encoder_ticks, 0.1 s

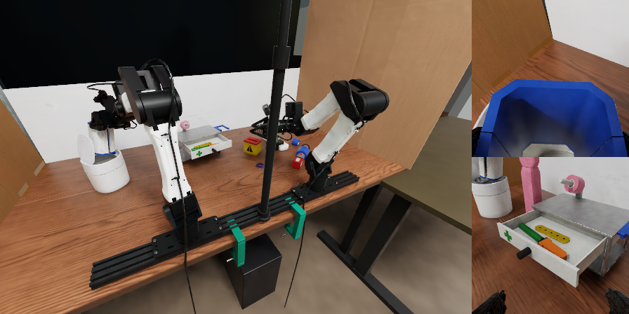R joints -4 66 18 35 -57 -11, 292 -129 206, 59 79 -14, 80 -60 0, 61. L joints 13 99 73 -2 -32 0, 466 451 258, 60 69 -39, 65 -71 -26, 72. Camera -386 284 528, 77 -37 -51, -43 -90 0
2004,2802,2253,2449,1405,1923,61,2198,3177,2879,2025,1683,2045,72

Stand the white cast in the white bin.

2004,2802,2253,2449,1405,1923,61,2200,3171,2876,2028,1689,2047,67
